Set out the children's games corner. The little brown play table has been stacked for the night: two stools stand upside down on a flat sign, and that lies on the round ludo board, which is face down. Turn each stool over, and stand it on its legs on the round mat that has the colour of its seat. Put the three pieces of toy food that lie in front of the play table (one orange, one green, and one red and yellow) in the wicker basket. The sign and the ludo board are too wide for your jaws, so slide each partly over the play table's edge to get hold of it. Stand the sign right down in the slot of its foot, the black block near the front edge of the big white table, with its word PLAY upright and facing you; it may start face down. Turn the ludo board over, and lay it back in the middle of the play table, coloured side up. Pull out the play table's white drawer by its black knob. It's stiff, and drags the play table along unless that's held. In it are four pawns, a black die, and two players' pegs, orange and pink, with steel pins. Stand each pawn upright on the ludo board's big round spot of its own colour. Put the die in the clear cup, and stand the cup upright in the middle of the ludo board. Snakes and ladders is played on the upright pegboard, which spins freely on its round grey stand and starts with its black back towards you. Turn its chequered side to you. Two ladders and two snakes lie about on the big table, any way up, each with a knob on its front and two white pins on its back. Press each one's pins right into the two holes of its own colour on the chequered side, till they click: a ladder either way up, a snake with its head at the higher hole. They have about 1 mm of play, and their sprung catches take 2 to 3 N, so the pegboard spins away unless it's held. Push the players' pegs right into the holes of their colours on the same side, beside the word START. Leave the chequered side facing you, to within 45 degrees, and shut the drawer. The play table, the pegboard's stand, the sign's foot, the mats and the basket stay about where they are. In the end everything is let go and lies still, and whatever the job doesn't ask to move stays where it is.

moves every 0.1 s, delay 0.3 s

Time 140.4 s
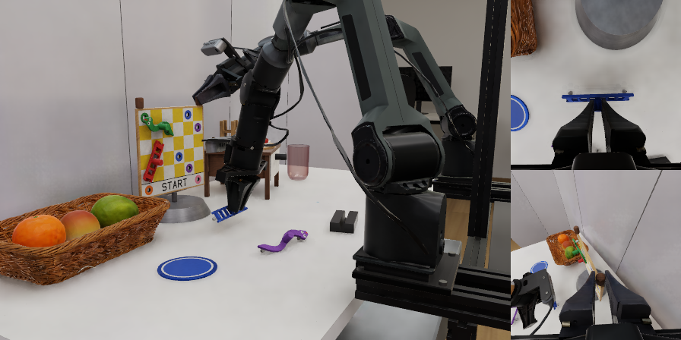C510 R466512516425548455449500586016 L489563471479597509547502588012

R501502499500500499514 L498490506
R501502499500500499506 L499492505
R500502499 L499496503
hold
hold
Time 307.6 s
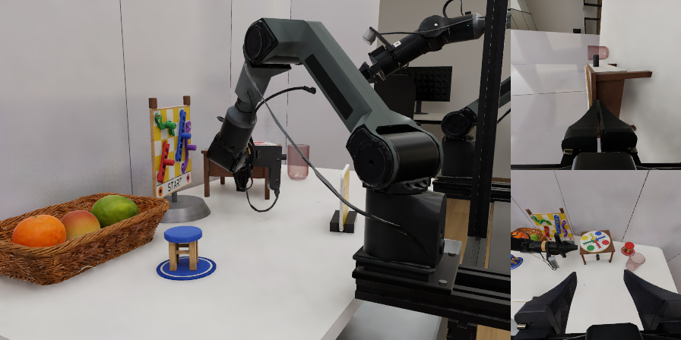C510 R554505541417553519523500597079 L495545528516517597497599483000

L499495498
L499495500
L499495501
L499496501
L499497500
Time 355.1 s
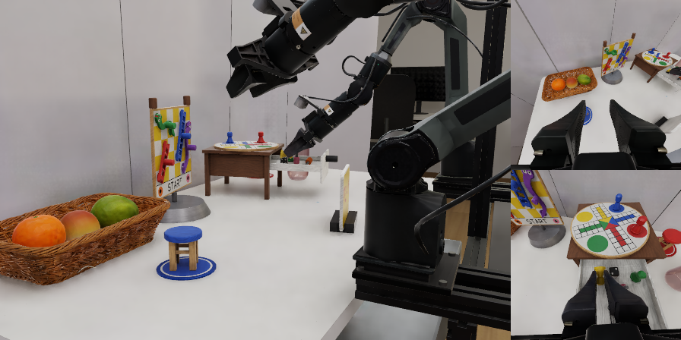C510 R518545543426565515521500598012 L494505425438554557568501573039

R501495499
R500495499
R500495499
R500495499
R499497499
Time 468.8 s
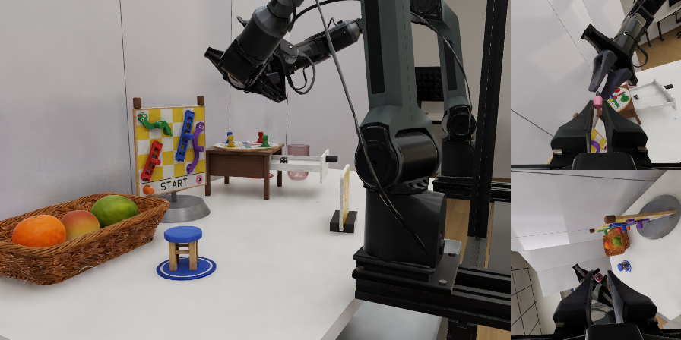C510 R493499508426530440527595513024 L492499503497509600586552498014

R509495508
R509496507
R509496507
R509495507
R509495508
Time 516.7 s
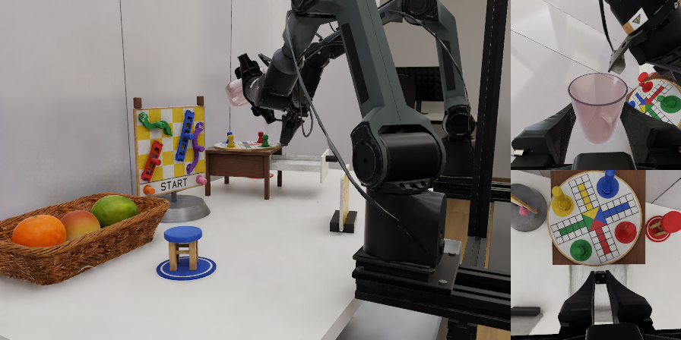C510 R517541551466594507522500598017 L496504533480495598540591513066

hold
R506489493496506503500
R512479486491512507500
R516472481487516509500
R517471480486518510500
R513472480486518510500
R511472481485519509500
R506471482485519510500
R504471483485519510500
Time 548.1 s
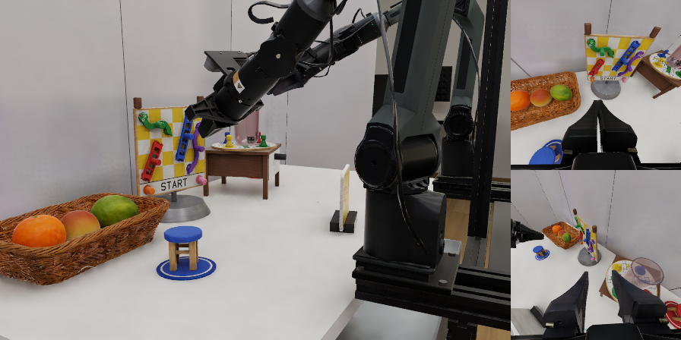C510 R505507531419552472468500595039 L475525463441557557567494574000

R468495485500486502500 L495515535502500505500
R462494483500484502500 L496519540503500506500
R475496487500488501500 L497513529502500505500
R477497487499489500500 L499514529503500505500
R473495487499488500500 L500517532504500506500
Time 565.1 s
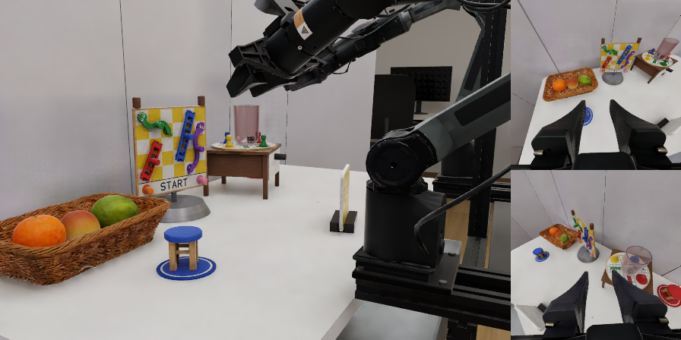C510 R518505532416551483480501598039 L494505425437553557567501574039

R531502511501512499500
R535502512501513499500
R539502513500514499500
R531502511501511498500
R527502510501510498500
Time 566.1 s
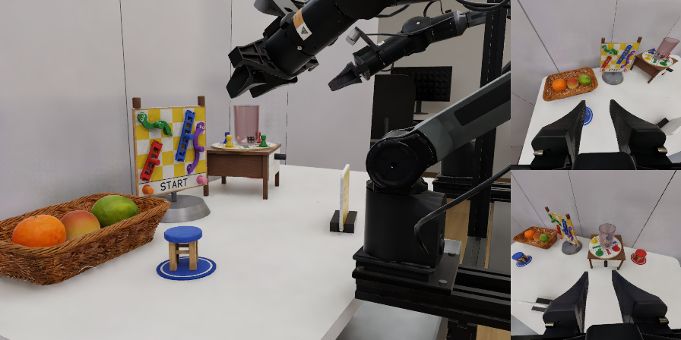C510 R544505539415552509512501599039 L494505425437553557567501574039

R511503503500504498500
R511503503500503498500
R511503503500503499500
R511502503501503499500
R508502502
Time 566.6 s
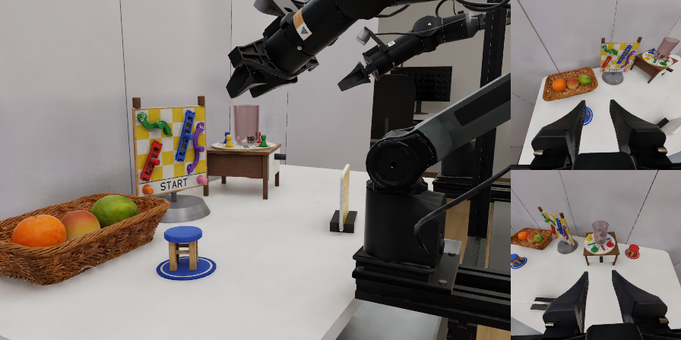C510 R551505540416553516519501598039 L494505425437553557567501574039

R504502501
R503502501
R502502501
R501502501
R501502501
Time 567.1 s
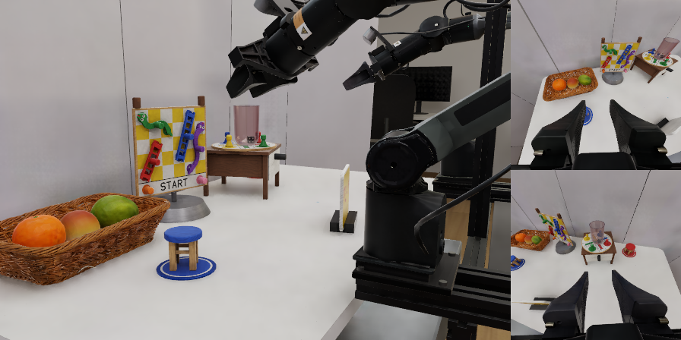C510 R554505541416552519522501597039 L494505425437553557567501574039

hold
hold
hold
hold
hold
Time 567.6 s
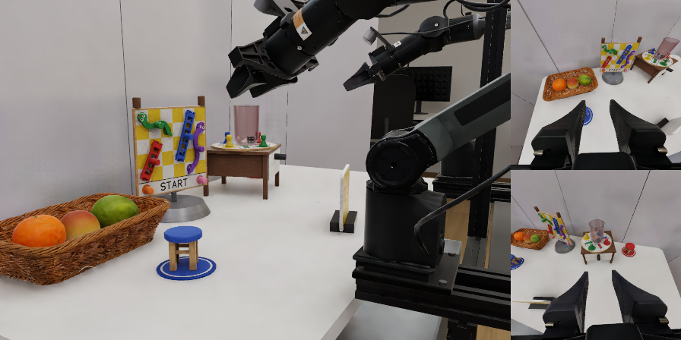C510 R554505541417552519522500597039 L494505425437553557567501574039

hold
hold
hold
hold
hold
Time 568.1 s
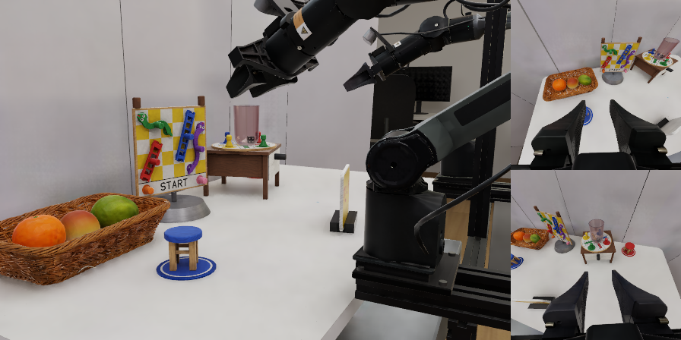C510 R554505541417553519522500597039 L494505425437553557567501574039

hold
hold
hold
hold
hold
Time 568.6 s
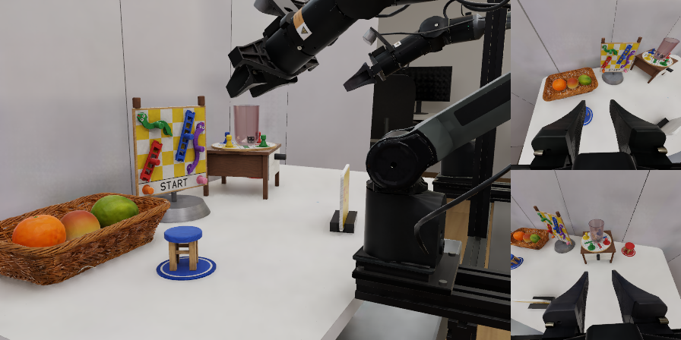C510 R554505541417553519522500597039 L494505425437553557567501574039

done
